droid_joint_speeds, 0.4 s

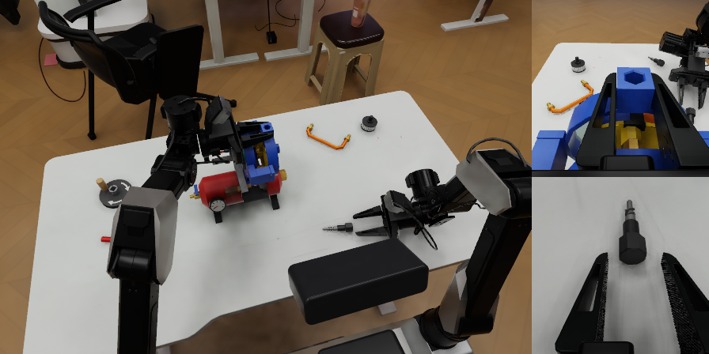R joints -10 113 -29 -6 64 -77, 264 -223 24, 25 89 -39, 96 -27 1, 41. L joints -22 136 -109 -21 -67 6, 440 -33 242, -1 -100 0, -100 1 0, 24. Camera -51 109 805, 55 -16 -82, -27 -96 0

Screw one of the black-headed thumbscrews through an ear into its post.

[0.11, 0.02, 0.08, -0.31, -0.03, 0.23, 0.57, 0.00, 0.00, 0.00, 0.00, 0.00, 0.00, 1.00]
